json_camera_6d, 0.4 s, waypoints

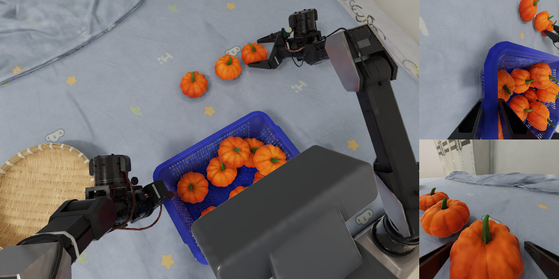R 151 -281 885, -78 -8 63, 36 -87 33, 93. L -102 139 652, 47 6 88, 72 -60 -35, 17. Camera 747, 0 -37 -93
{"right": {"position": [0.151, -0.281, 0.885], "rotation": [-0.522, -0.482, -0.704, 0.357, -0.873, 0.333], "gripper": 0.093}, "left": {"position": [-0.102, 0.139, 0.652], "rotation": [-0.506, -0.800, 0.322, 0.722, -0.597, -0.350], "gripper": 0.017}}

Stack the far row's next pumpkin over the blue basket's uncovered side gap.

{"right": {"position": [0.149, -0.281, 0.886], "rotation": [-0.522, -0.485, -0.702, 0.354, -0.872, 0.339], "gripper": 0.039}, "left": {"position": [-0.102, 0.138, 0.652], "rotation": [-0.507, -0.800, 0.321, 0.722, -0.597, -0.350], "gripper": 0.000}}
